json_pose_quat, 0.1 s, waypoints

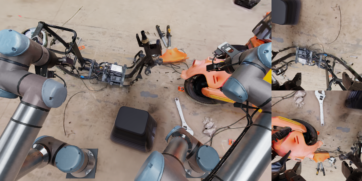R 379 -381 629, 53 -3 -85, -2 100 -5, 87. L 390 381 633, 49 1 -87, -4 100 -2, 87. Camera -91 31 1201, 51 -2 -86, 0 -100 2
{"right": {"position": [0.379, -0.381, 0.629], "rotation": [0.273, -0.017, 0.962, -0.022], "gripper": 0.087}, "left": {"position": [0.390, 0.381, 0.633], "rotation": [0.251, -0.021, 0.968, -0.002], "gripper": 0.087}}

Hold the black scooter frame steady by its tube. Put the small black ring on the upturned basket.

{"right": {"position": [0.419, -0.321, 0.579], "rotation": [0.376, -0.057, 0.925, -0.017]}, "left": {"position": [0.430, 0.321, 0.643], "rotation": [0.207, -0.141, 0.968, -0.025]}}
